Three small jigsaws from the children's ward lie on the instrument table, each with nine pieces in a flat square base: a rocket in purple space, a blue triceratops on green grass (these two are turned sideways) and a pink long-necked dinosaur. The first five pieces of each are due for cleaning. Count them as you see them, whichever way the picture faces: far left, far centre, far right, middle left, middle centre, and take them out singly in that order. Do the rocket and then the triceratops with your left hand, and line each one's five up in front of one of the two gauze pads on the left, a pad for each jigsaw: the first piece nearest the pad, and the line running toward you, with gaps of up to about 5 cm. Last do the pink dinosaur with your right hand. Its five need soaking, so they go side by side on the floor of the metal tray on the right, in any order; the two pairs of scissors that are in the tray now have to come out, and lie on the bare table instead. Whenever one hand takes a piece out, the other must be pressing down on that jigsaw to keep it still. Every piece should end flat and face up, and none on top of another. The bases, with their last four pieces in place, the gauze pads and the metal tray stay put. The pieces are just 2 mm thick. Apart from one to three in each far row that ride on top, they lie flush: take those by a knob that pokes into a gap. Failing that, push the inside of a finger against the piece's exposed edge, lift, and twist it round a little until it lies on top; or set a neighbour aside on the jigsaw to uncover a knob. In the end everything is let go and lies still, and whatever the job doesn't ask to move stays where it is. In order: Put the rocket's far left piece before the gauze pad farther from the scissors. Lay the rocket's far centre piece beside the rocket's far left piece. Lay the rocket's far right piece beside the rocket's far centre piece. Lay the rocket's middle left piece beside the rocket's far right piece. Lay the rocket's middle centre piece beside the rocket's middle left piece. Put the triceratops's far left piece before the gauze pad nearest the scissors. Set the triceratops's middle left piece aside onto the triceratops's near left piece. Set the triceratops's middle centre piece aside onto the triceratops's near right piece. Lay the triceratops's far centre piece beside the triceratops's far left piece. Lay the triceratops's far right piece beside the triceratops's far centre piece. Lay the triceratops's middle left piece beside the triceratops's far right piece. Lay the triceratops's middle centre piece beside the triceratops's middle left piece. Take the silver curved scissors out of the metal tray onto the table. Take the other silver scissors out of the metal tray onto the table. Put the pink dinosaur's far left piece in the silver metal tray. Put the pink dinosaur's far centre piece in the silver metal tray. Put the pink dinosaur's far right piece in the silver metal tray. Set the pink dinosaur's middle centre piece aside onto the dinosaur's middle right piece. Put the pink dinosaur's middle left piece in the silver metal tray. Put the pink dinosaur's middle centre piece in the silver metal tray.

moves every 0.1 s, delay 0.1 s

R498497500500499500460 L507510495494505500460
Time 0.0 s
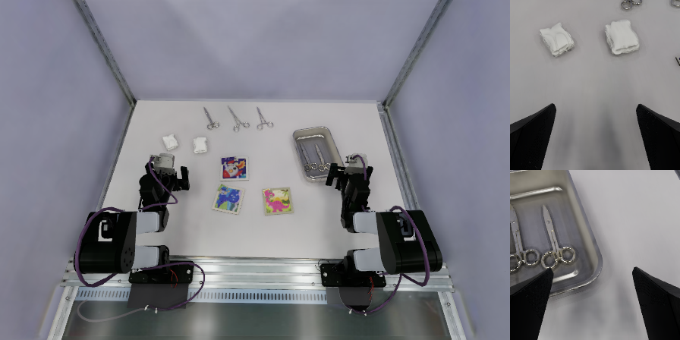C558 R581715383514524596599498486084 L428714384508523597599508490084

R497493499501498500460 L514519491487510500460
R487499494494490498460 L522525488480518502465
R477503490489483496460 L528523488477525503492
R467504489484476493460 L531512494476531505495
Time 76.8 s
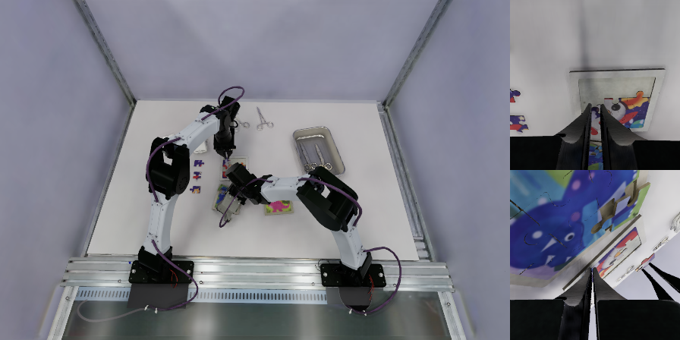C558 R483734382459578548429440537000 L473725406501597526600499498007

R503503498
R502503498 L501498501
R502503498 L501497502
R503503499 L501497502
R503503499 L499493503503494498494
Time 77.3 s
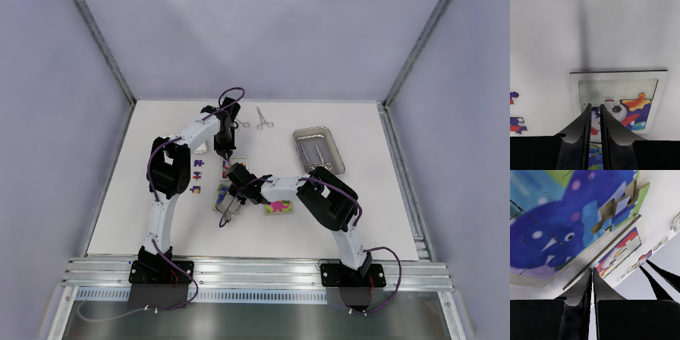C558 R483734382459578548429440537000 L473725406501597526600500498007

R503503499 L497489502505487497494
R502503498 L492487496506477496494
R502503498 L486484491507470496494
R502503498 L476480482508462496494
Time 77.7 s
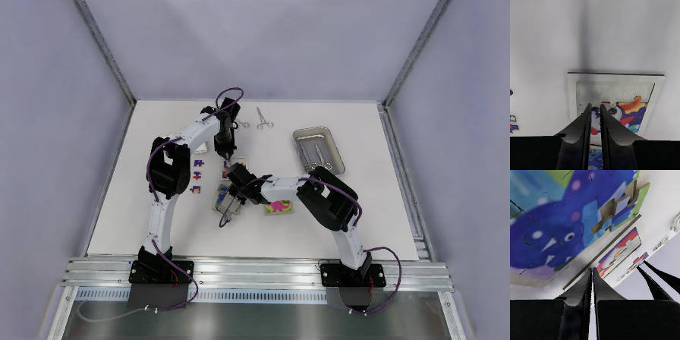C558 R483734382459578548429440537000 L473726404500597525600498509007

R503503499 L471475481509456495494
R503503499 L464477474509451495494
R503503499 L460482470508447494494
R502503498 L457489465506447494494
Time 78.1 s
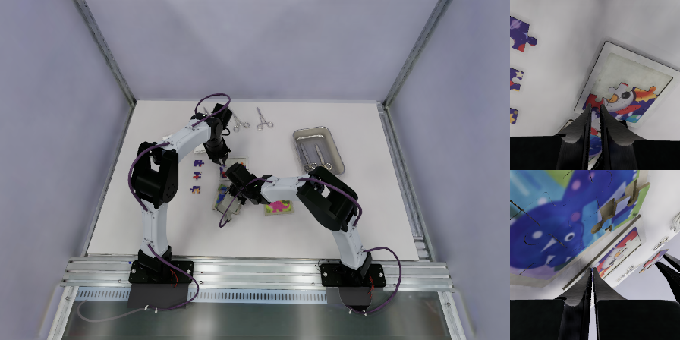C558 R483734382459578548429440537000 L466722395493596527589494545007

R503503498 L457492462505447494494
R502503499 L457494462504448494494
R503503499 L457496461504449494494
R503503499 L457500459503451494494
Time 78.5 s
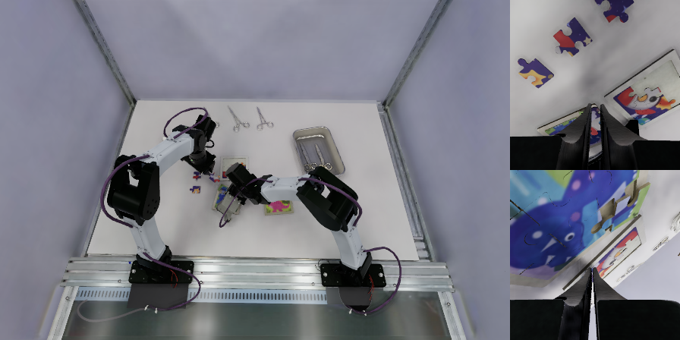C558 R483734382459578548429440537000 L454720383487597523558489581007

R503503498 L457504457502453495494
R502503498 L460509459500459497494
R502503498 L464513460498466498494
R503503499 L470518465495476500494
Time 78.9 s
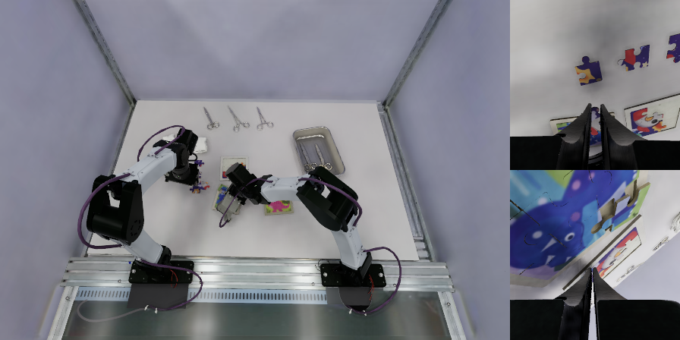C558 R483734382459578548429440537000 L441721370484597517515485598007

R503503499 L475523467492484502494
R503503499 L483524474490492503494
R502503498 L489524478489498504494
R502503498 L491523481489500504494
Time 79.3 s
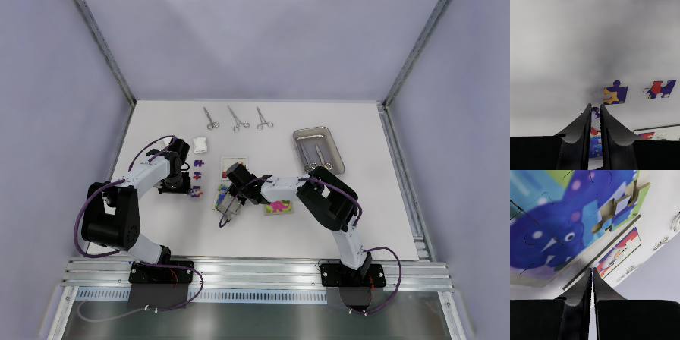C558 R483734382459578548429440537000 L437725365483598510504490599007

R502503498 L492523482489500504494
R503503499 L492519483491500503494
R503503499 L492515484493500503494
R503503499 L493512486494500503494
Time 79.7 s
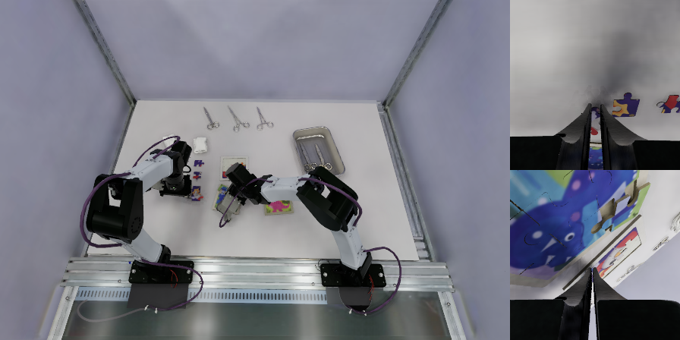C558 R483734382459578548429440537000 L437730363481598503504497600007

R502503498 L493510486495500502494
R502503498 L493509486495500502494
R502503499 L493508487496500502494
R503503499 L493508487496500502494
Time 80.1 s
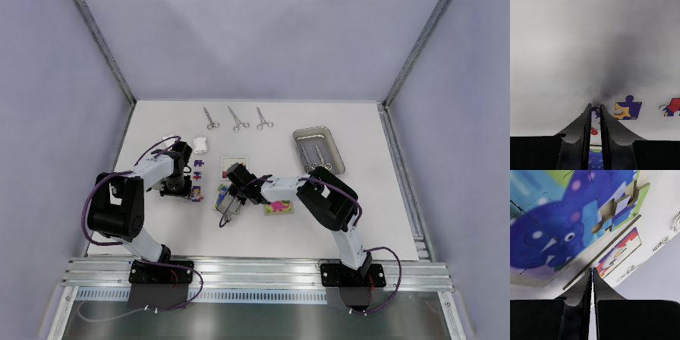C558 R483734382459578548429440537000 L437731363481598503504498600007

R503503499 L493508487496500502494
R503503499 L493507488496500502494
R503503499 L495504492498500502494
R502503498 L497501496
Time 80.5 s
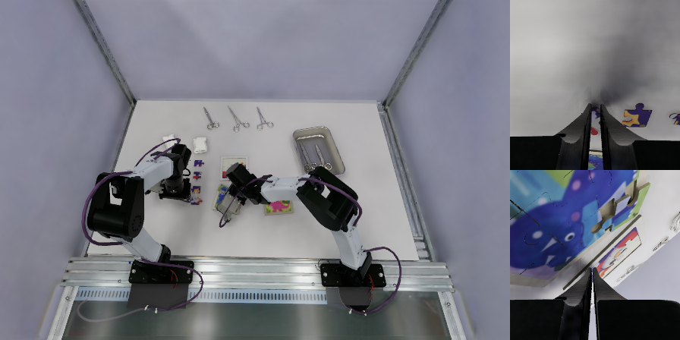C558 R483734382459578548429440537000 L435733360480598500503501600007

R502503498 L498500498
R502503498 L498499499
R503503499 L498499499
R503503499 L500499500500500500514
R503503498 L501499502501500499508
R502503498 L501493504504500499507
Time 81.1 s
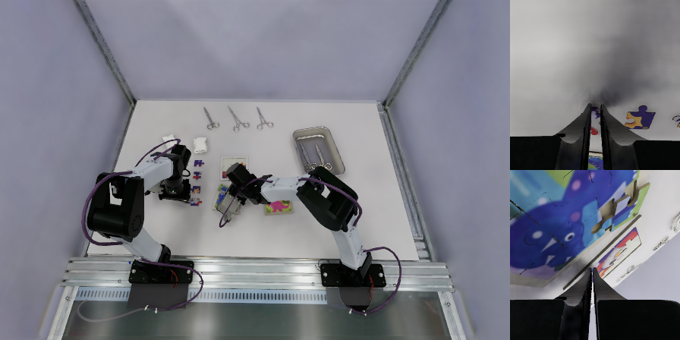C558 R483734382459578548429440537000 L435733360480598499503502600017

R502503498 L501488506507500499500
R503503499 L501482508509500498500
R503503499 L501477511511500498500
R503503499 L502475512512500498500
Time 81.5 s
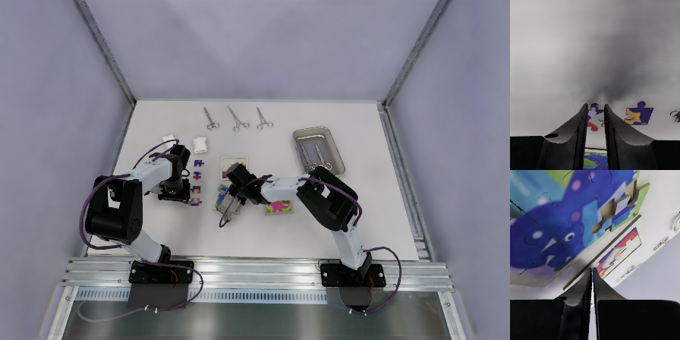C558 R483734382459578548429440537000 L435731360481598502503498600015

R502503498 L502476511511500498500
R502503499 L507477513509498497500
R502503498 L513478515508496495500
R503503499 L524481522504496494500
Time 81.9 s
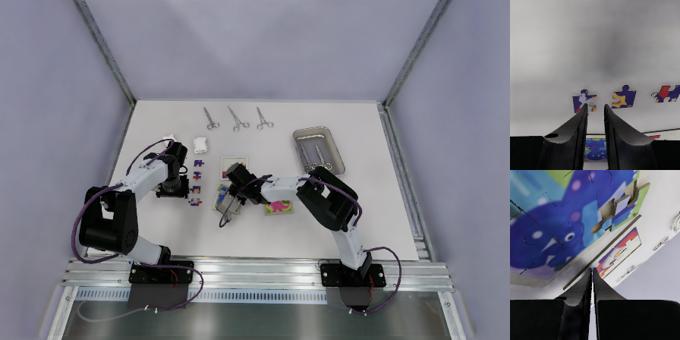C558 R483734382459578548429440537000 L435726362483598511503490599015

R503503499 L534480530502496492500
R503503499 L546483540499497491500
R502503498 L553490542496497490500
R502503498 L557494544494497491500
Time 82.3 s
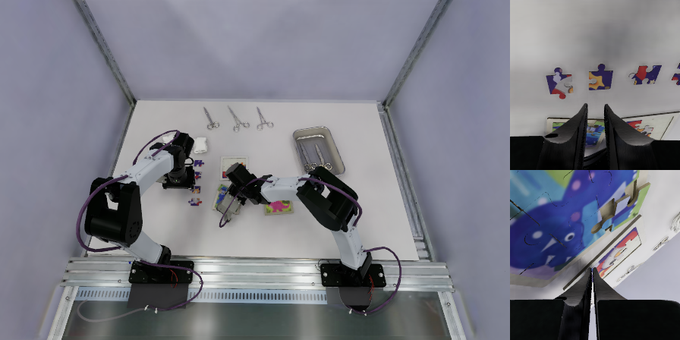C558 R483734382459578548429440537000 L445722372486598510501490599015

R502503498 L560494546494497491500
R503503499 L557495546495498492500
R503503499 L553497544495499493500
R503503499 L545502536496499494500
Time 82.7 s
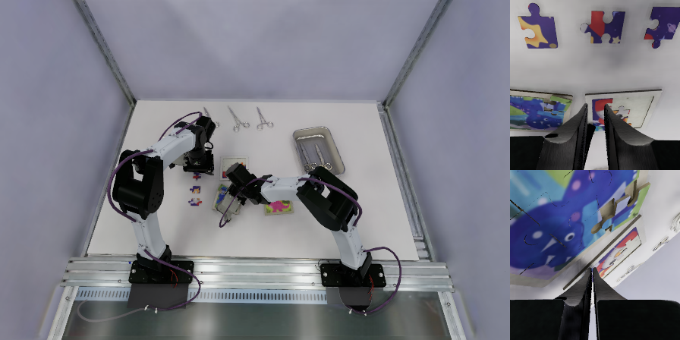C558 R483734382459578548429440537000 L459723386491599507501493600015

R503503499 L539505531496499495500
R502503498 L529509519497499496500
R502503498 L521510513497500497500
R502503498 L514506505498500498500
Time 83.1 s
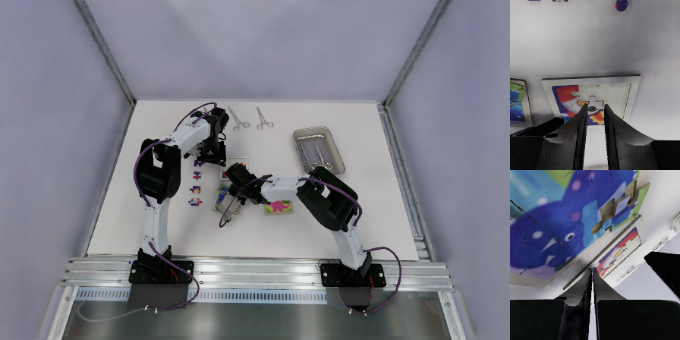C558 R483734382459578548429440537000 L468727396492600504502496600015

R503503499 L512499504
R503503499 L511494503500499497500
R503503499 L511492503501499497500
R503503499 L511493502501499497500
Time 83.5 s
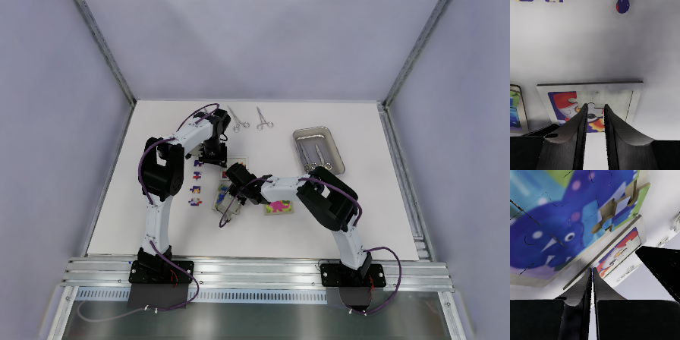C558 R483734382459578548429440537000 L468729397492600502502498600015

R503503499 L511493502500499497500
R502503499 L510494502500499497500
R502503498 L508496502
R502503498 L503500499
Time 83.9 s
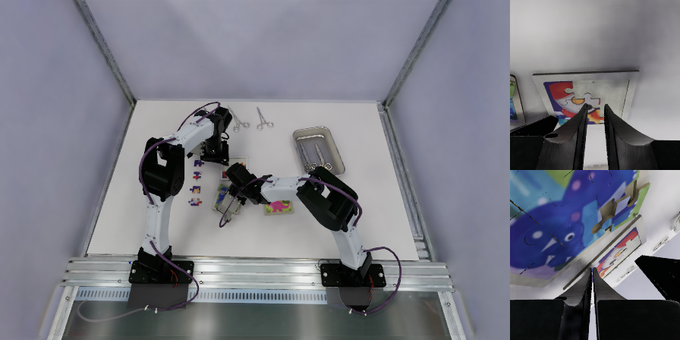C558 R483734382459578548429440537000 L471727398494600504501496600015

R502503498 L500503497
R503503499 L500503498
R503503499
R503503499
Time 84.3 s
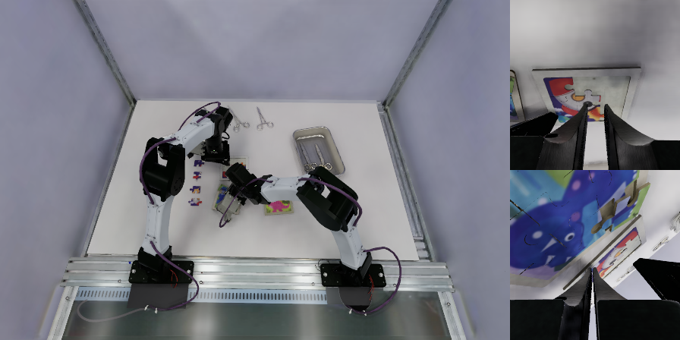C558 R483734382459578548429440537000 L471727397494600502501498600015

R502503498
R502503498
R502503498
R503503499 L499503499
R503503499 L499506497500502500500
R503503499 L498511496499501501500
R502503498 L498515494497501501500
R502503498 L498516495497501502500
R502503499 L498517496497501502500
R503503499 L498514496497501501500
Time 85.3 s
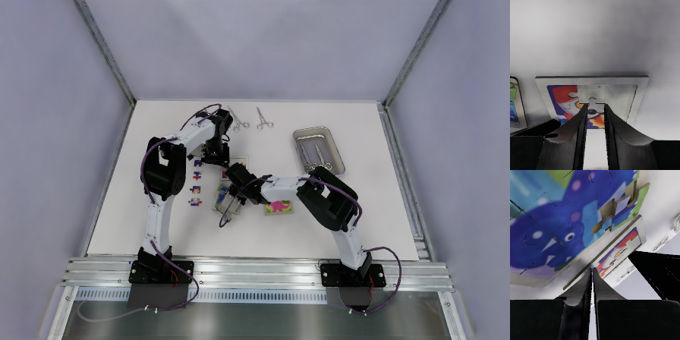C558 R483734382459578548429440537000 L471731396493600499501501600015

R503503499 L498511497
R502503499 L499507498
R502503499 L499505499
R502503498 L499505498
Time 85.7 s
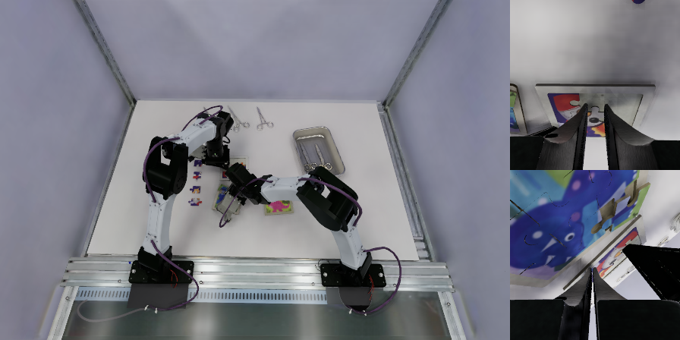C558 R483734382459578548429440537000 L471733396493600498501502600015

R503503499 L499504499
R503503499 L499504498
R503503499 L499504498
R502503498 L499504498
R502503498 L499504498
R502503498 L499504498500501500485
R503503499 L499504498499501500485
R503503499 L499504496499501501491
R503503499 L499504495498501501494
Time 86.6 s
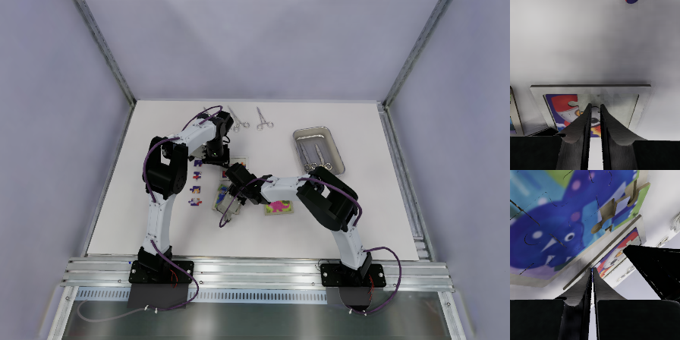C558 R483734382459578548429440537000 L471733396493600500501500600007

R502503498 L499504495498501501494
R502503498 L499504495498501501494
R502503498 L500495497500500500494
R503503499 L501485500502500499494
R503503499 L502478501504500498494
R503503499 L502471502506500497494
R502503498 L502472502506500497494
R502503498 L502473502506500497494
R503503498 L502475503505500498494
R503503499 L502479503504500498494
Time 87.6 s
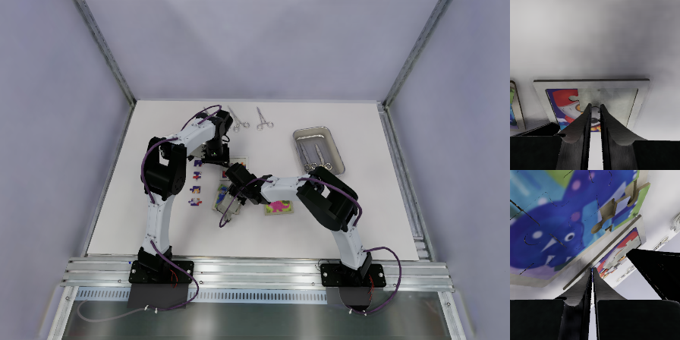C558 R483734382459578548429440537000 L471731396494600501501499600007

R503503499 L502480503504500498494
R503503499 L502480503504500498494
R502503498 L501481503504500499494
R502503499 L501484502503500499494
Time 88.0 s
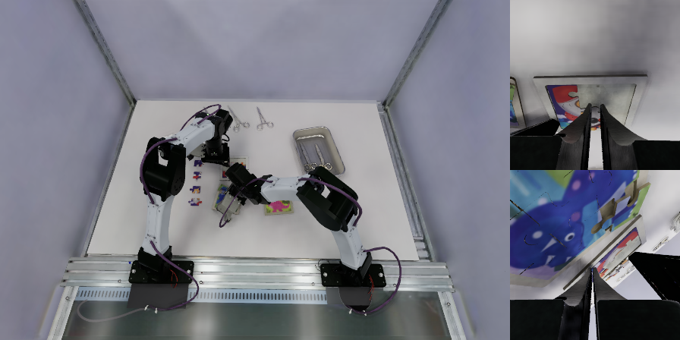C558 R483734382459578548429440537000 L471729397495600502501498600007

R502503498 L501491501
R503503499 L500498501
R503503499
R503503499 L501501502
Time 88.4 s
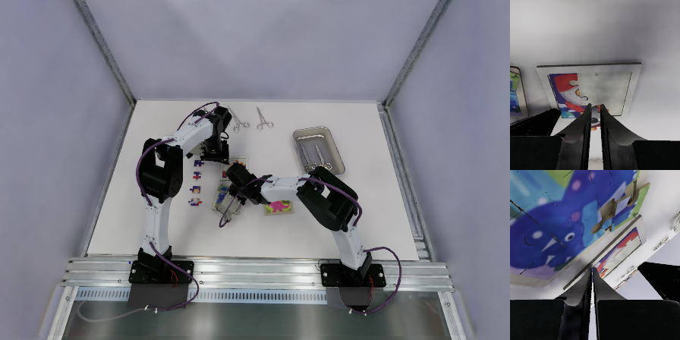C558 R483734382459578548429440537000 L471725396495600504501496600007

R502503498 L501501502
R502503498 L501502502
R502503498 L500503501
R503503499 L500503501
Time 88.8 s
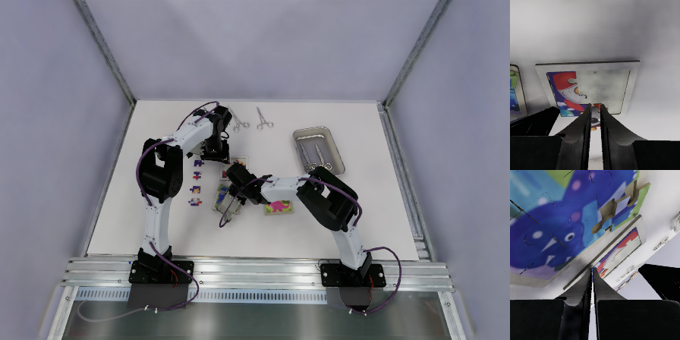C558 R483734382459578548429440537000 L471725397496600505501495600007

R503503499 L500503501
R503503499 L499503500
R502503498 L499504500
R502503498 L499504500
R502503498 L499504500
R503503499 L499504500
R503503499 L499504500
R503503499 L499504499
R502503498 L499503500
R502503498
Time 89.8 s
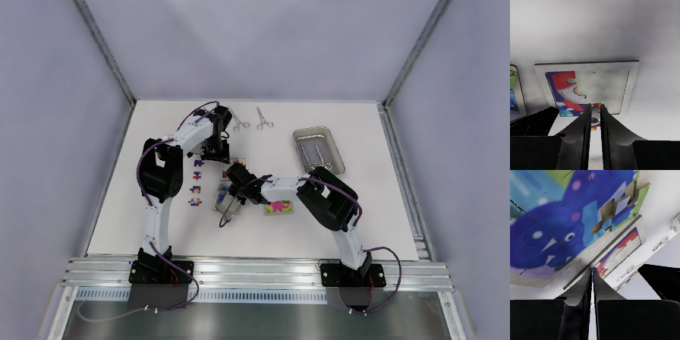C558 R483734382459578548429440537000 L471725397496600505501496600007

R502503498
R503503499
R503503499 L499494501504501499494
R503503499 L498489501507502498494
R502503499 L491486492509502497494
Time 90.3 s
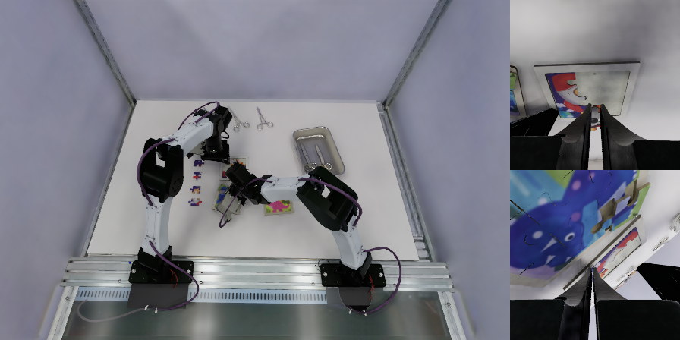C558 R483734382459578548429440537000 L472726397496600505501495600007

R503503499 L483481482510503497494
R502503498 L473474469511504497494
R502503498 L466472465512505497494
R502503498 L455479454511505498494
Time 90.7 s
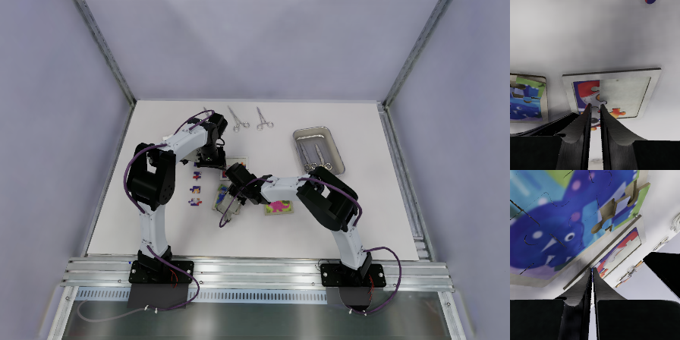C558 R483734382459578548429440537000 L465724387497600509504491600007

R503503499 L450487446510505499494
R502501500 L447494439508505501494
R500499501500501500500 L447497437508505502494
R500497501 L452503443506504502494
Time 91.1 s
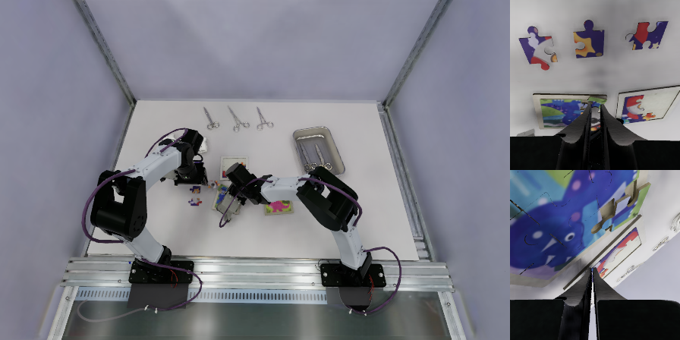C558 R483734382459578548429440537000 L449721367497599513505487599007

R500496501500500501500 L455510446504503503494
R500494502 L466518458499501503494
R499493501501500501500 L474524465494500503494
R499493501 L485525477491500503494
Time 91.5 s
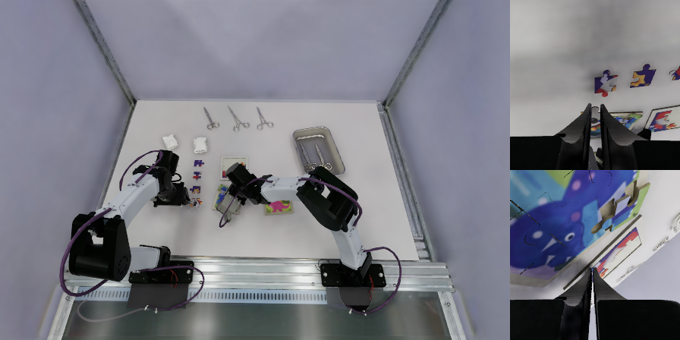C558 R483734382459578548429440537000 L437724353496599514504486599007

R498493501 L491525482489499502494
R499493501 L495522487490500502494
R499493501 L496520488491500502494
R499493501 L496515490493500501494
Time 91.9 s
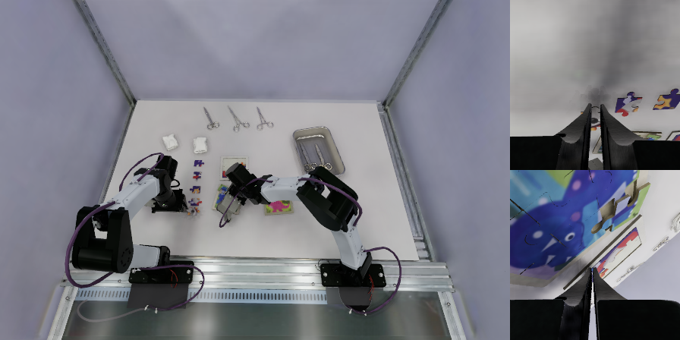C558 R483734382459578548429440537000 L435730349494600504504496600007

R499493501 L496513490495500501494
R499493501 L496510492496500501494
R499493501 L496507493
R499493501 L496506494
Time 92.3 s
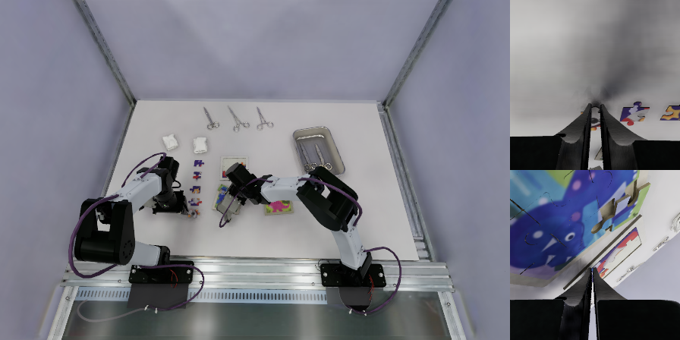C558 R483734382459578548429440537000 L435732348494600500504500600007

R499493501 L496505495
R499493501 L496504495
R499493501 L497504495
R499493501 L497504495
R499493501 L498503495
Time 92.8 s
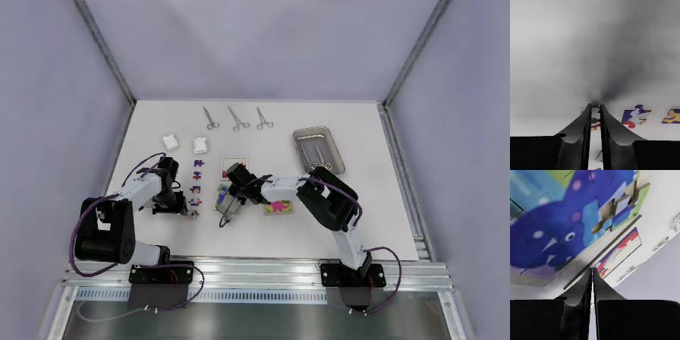C558 R483734381459578548429440537000 L434733347493600499504502600007

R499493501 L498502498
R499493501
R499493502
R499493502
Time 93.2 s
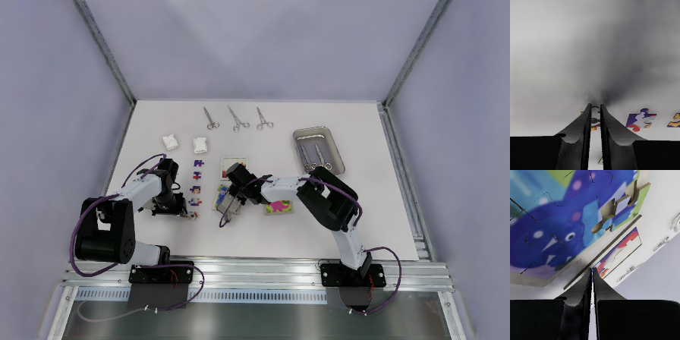C558 R483734381459578548429440537000 L434733346493600498504502600007

R498493501 L500500500501500500514
R498493501 L500500501501500500508
R497489502 L500494504504500500507
R497485504502500503500 L500488508508499499500
